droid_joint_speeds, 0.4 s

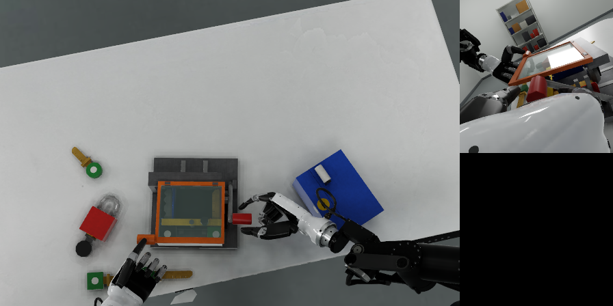R joints 31 -35 3 93 -31 -23 11, 325 -50 95, 12 99 -7, 88 -14 -45, 47, tips -18 111 203, -18 180 219, -32 110 174, -53 115 167, -72 125 156. L joints -16 38 -12 -90 -36 -5 -16, 333 154 101, 84 -46 28, 26 -11 -96, 20, tips 30 115 189, 33 172 200, 39 126 148, 60 131 142, 81 134 135. Camera 170 16 1276, 25 -6 -97, -24 -97 0

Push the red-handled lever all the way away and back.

[0.00, 0.00, 0.00, 0.00, 0.00, 0.00, 0.00, 0.41, 0.000, 0.000, 0.000, 0.000, 0.000, 0.000, 0.000, 0.000, 0.000, 0.000, 0.000, 0.000, 0.000, 0.000, 0.000, 0.00, -0.02, 0.00, 0.03, 0.01, -0.01, 0.01, 1.00, 0.000, 0.000, 0.000, 0.000, 0.000, 0.000, 0.000, 0.000, 0.000, 0.000, 0.000, 0.000, 0.000, 0.000, 0.000]
